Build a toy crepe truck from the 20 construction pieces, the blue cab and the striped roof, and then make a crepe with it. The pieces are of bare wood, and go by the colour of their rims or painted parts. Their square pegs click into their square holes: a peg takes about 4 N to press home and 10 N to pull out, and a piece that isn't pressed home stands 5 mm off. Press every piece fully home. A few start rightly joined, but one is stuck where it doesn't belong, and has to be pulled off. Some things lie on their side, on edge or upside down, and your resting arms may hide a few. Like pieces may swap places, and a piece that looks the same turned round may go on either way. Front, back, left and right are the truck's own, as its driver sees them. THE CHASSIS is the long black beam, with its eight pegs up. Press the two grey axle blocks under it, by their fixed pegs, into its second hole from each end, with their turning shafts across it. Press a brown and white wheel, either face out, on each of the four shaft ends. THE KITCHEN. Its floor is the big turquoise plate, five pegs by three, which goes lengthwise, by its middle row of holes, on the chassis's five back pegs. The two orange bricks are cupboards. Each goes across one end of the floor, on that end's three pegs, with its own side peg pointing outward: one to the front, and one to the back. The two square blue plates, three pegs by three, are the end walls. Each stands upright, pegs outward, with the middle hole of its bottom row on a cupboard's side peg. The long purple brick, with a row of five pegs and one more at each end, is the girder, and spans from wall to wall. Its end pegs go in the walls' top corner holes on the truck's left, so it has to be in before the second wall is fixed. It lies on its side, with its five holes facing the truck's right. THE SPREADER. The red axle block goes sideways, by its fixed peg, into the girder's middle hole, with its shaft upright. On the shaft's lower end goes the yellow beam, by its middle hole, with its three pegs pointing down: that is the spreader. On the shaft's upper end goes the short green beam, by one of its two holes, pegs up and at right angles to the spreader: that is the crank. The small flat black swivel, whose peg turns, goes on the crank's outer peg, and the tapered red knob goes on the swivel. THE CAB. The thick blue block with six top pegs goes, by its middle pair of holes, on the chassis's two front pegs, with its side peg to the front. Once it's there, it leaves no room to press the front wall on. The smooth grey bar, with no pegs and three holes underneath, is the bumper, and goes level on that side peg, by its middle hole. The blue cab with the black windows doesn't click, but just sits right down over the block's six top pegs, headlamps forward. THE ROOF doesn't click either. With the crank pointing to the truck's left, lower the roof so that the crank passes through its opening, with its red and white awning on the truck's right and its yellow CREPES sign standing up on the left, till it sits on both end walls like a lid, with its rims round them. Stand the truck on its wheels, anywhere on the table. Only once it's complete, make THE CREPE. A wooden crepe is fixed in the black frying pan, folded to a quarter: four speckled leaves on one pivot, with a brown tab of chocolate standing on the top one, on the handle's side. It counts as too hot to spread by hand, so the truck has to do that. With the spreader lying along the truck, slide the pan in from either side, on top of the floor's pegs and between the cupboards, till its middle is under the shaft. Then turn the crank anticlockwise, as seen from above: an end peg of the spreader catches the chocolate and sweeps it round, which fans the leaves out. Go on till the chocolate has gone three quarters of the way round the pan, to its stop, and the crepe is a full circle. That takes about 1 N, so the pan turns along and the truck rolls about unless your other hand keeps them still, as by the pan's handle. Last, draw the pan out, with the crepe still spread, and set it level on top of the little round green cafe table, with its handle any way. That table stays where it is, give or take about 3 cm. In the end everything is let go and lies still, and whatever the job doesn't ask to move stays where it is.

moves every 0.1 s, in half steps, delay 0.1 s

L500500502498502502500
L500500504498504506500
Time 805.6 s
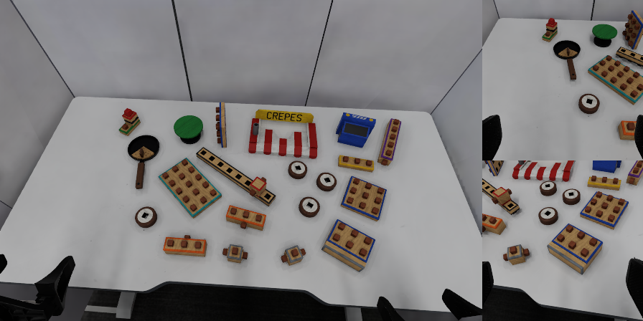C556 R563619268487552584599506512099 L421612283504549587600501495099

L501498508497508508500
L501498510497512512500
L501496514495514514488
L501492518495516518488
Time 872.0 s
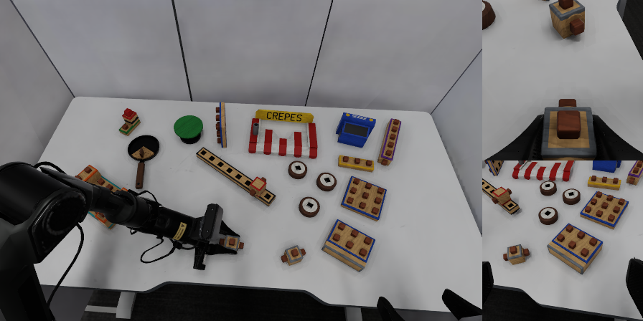C556 R563619268487552584599506512099 L499671303580559493481514403031

L501474566541492511490
L497470570543492513490
L493468571543492515490
L485464573541490517490
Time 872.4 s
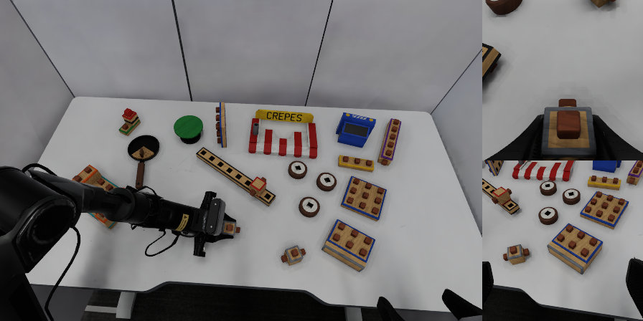C556 R563619268487552584599506512099 L497671314573568509482532407031

L483462573542490519490
L479460570540490521490
L475460566538490523490
L466464561534490528490
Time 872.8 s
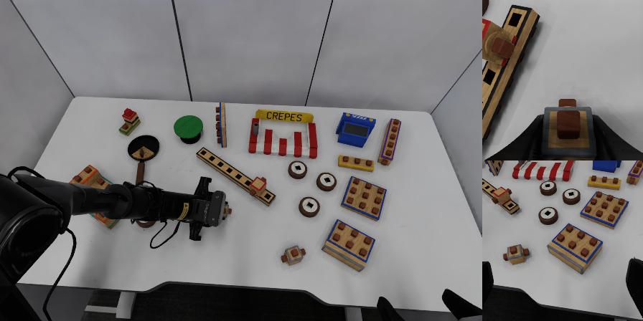C556 R563619268487552584599506512099 L491670326559575529479549415031

L462466557530490530490
L458466551526490532490
L455466547522490532490
L449464538521490535490
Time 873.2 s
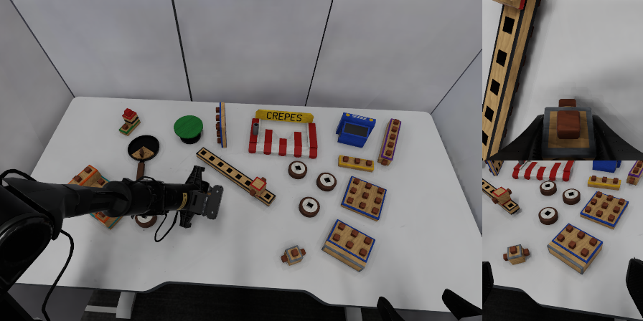C556 R563619268487552584599506512099 L481670336539581543471555422031

L446462532517490535490
L444460522513490537490
L443458514509490539490
L442462500503490538490
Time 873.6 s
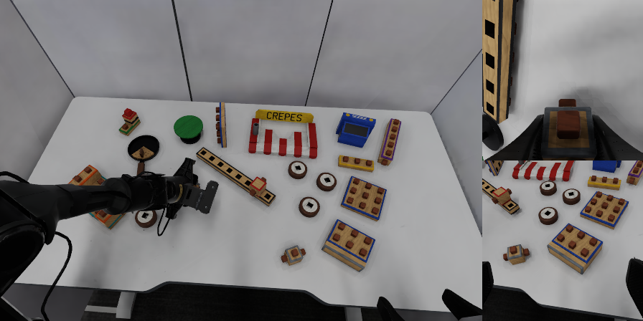C556 R563619268487552584599506512099 L469668341515585551462552424031

L439464493499492538490
L440472478491492537490
L442476470487494537490
L447478460483494535490
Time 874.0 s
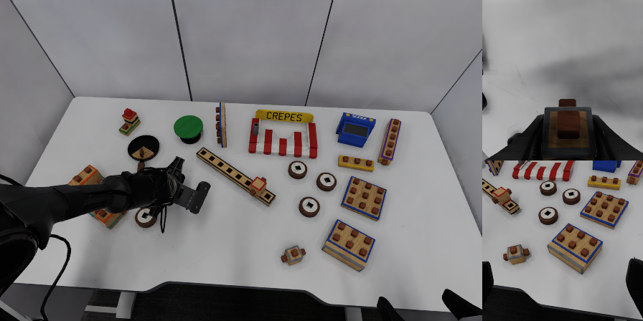C556 R563619268487552584599506512099 L456666339489588547454538420031

L449478456480496534490
L456476453480496528490
L464476455480498524490
L484480469487500513490
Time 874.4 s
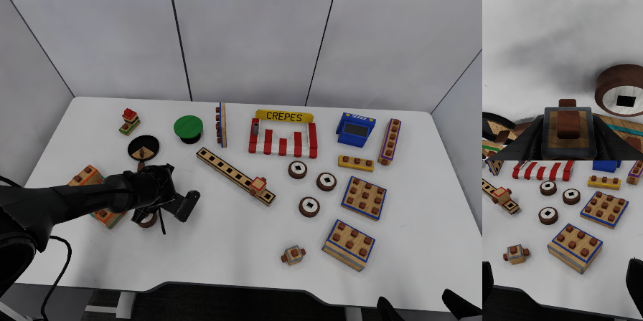C556 R563619268487552584599506512099 L444666331468588534451516414031

L490482475489500509490
L494486476490500507490
L499486482494500502490
L503496486496502500490
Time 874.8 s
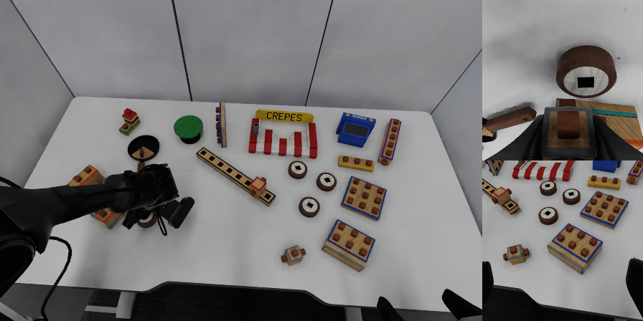C556 R563619268487552584599506512099 L439665325458587526452502413031

L505502492498502500490
L505506492498502500490
L505508490
L505512492
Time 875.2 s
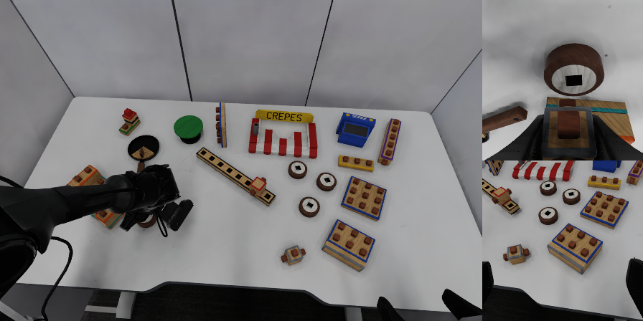C556 R563619268487552584599506512099 L438665324456587523452499413031

L505516492498502498490
L508518493
L510516497
L510510499
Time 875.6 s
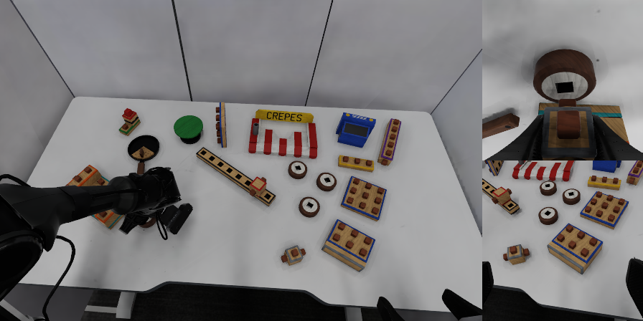C556 R563619268487552584599506512099 L437667322454586521452496413031

L512506501504502494490
L512502503504502494490
L512502503504502494490
L512502503504502494490
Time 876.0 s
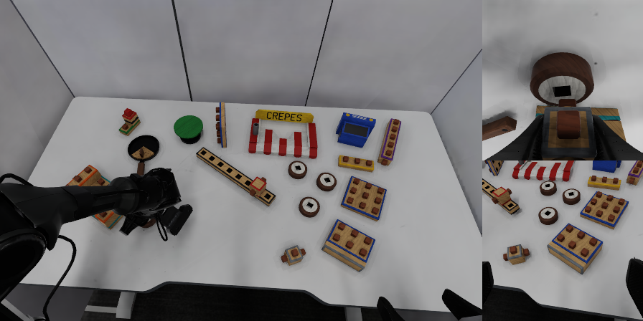C556 R563619268487552584599506512099 L437668322454586521452495412031

L510502501504502496490
L506500502
hold
hold
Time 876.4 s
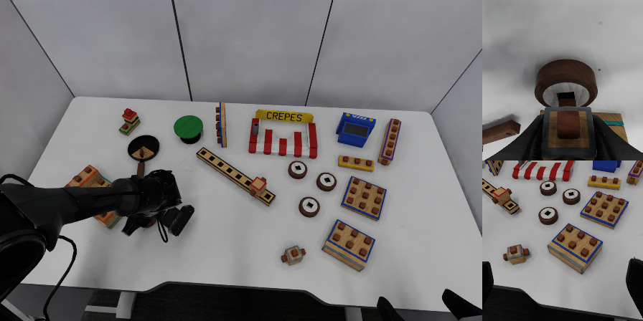C556 R563619268487552584599506512099 L438668322456587522451497413031

hold
hold
L502500500
L502502500
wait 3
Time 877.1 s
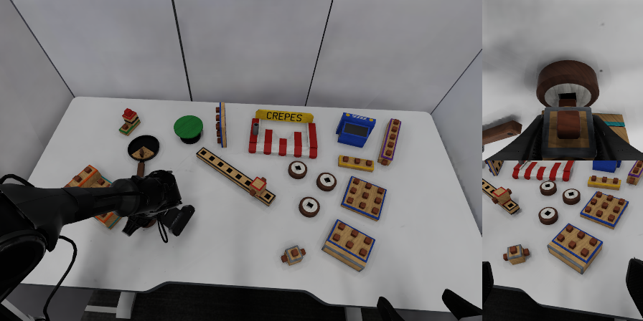C556 R563619268487552584599506512099 L439668322456587522451498413031

hold
L502504500
L502506498
L502506498
L500506498
L500508500
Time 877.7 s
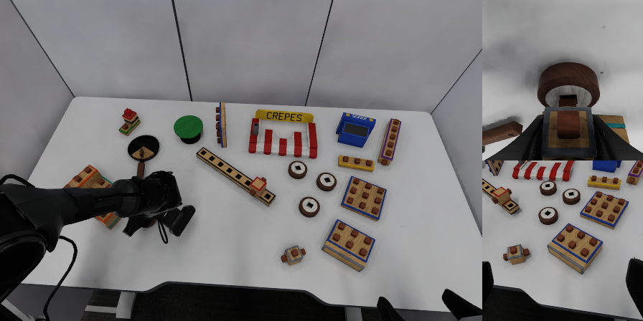C556 R563619268487552584599506512099 L439668322457587523451499413031

L498510500
L498510498
L498506498
L498504498
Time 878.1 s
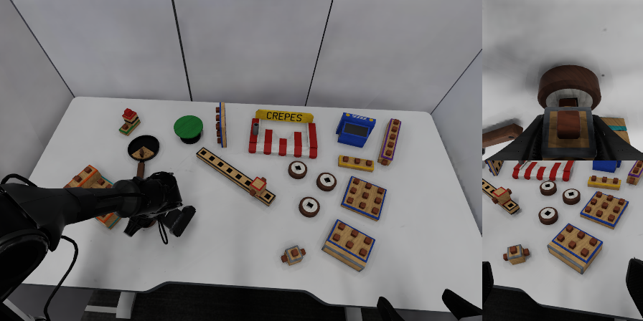C556 R563619268487552584599506512099 L439669322457587523451499413031

L498504500
L498504500
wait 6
L500504498
L500506498
L500506498
L500506498
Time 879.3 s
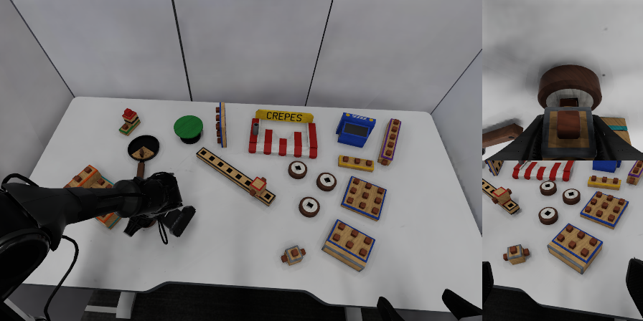C556 R563619268487552584599506512099 L439669323456587523451499413031

L500506498
L500506496
L500506496
L500506498
L500506498
L502504498
L502504496
L500504496
L500504496
L500504496
L500504496
L500494496
L500482496
L500488498
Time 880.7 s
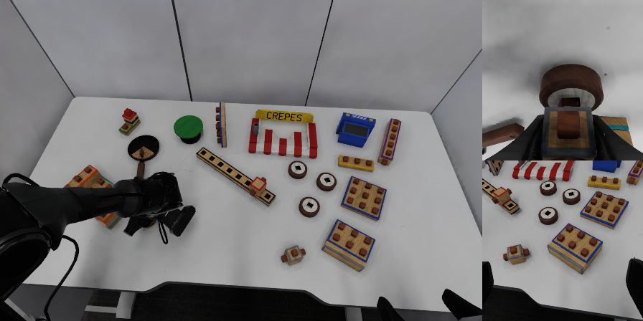C556 R563619268487552584599506512099 L439669323456587524451499413031

L498494498
L498494500
L498494500
L500492500
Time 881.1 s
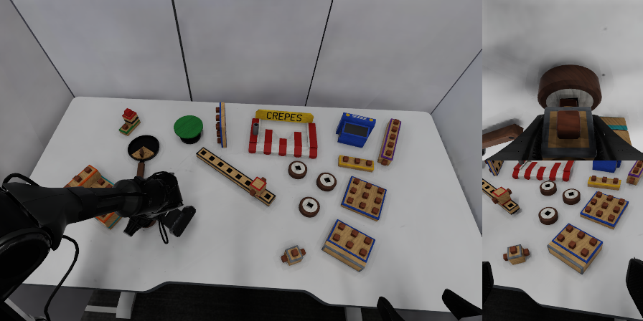C556 R563619268487552584599506512099 L439669322456587523451498413031

L500494500
L500494500
L500492500
L500494500
L500494498
L500494500
L498494500
L498494500
L500496500
L500494502
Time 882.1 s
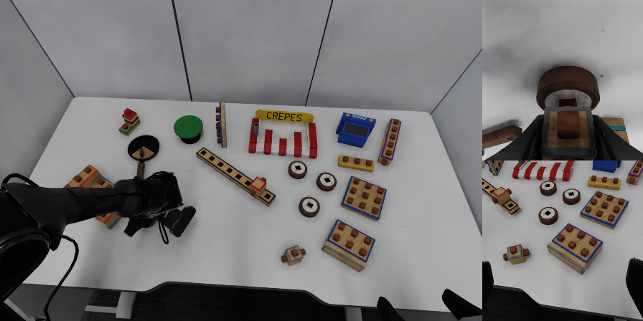C556 R563619268487552584599506512099 L439669322456587522451498413031

L498496502
L498496502
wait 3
L502492500
L504488500
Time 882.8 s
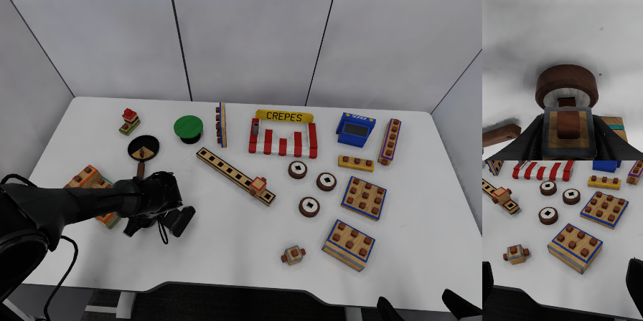C556 R563619268487552584599506512099 L439669322456587522451498413031

L502492500500496498490
L500500502500492498490
L502504504502492498490
L504504506
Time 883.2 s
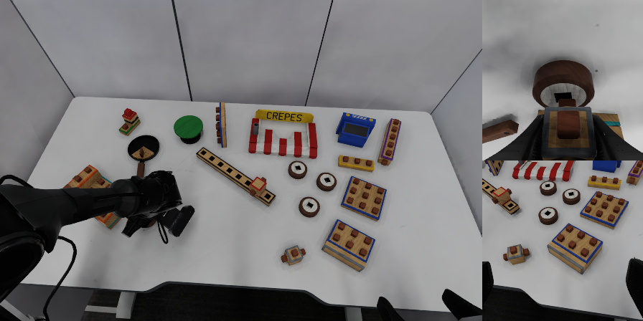C556 R563619268487552584599506512099 L438668321456587521453498412031

L502506506
L502506506
L502506504
L502506504
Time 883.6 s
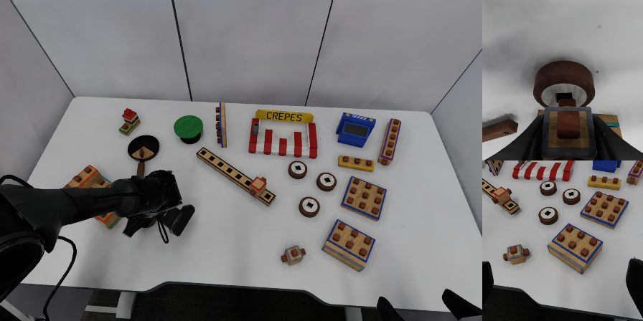C556 R563619268487552584599506512099 L439668321456587521454498411031

L502506504
L502504504
L502502504
L502500504
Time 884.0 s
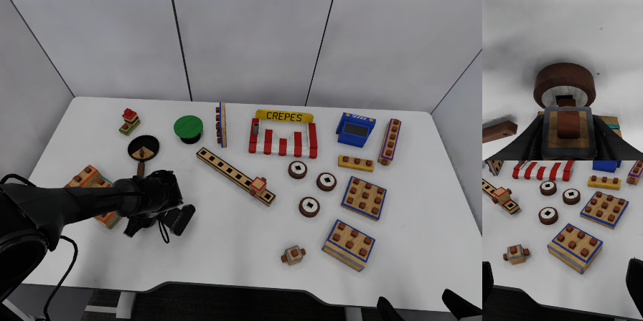C556 R563619268487552584599506512099 L439668322456587521455498411031

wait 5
L500500502
hold
L500504502
L500504500
L500504500
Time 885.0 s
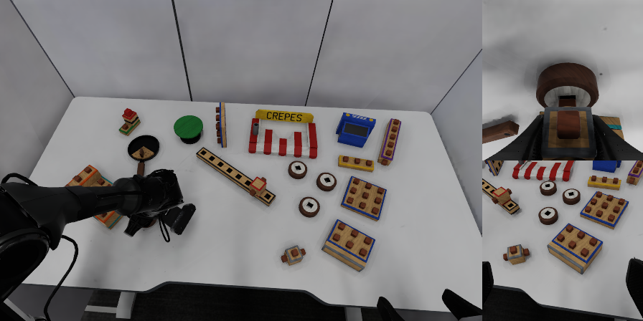C556 R563619268487552584599506512099 L439669322456587521455498411031

L500506500
L500508500
L500506500
L500504498
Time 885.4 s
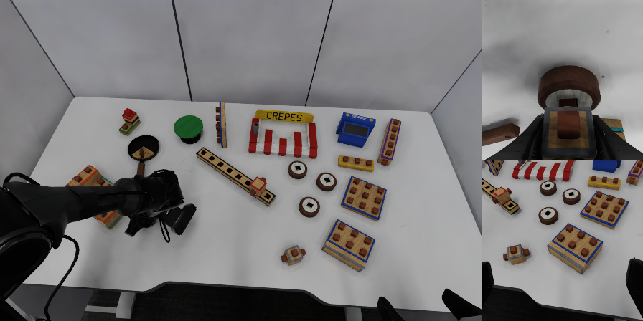C556 R563619268487552584599506512099 L439669322456587521455499411031

L498504498
L498504498
hold
L500504498
L500504498
L498504496
L500502496
L500502498
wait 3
L500492496
L500484496
L500490496
L500494498
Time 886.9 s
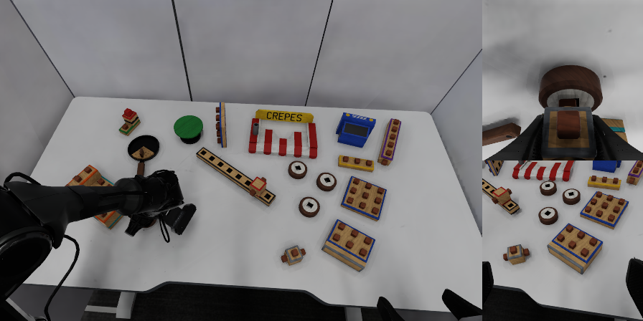C556 R563619268487552584599506512099 L439669323456587522454499411031

L498494498
L498494498
L500494498
L500494498
L500494498
L498494498
L500494498
L500494500
L500494500
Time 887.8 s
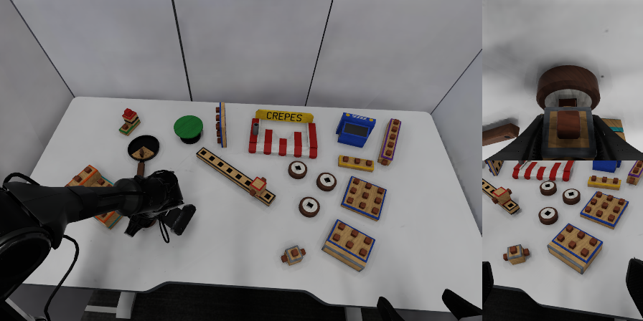C556 R563619268487552584599506512099 L439669322456587521454499411031

L500496502
L500496502
L500496504
L500496504
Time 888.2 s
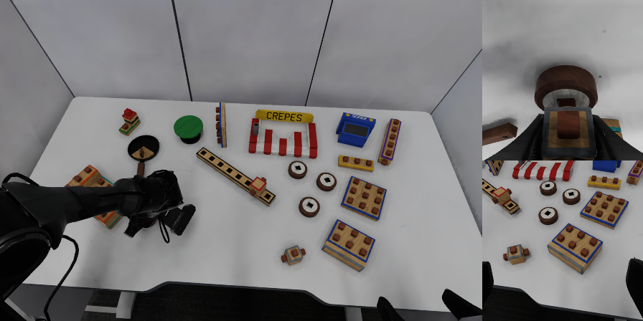C556 R563619268487552584599506512099 L439669322456587521455498411031

L500498504
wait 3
L502496502
L502496502
L500498500
L500502500
